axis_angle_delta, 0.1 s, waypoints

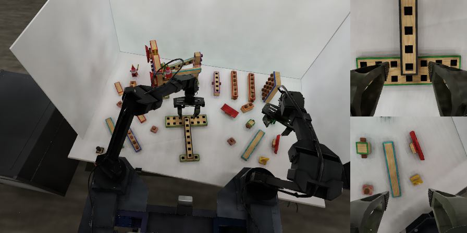R 225 -369 209, -5 -15 -99, -66 -74 15, 60. L 326 -2 90, -32 -2 -95, -11 99 1, 55. Camera -197 31 996, 50 3 -87, 7 -100 1

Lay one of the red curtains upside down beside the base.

right position: 0.4 -0.4 -0.7; rotation: -0.39 0.38 -0.84 3.7; gripper: 6.1
left position: 0.4 0.6 2.5; rotation: 0.59 -0.39 0.71 0.9; gripper: 5.5
